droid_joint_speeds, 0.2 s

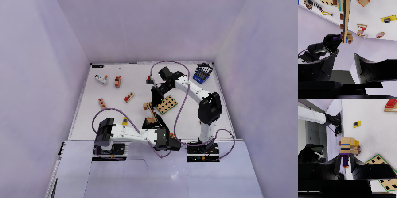R joints 34 109 96 -60 -58 -24, 238 17 189, -35 79 -51, 77 -7 -63, 31. L joints -95 103 88 -89 -54 47, 130 23 227, 82 7 -57, -33 87 -37, 63. Camera -178 27 953, 51 1 -86, 0 -100 -2

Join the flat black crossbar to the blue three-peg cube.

[0.00, 0.01, 0.00, -0.01, -0.01, 0.00, 1.00, 0.10, -0.07, -0.24, 0.34, -0.06, 0.32, 0.24]
